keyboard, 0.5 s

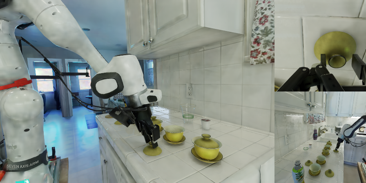R 42 246 500, 25 96 14, -50 0 87, 46. Camera 280, 0 9 100, 100 5 0

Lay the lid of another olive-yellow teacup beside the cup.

> d4 r106 s1
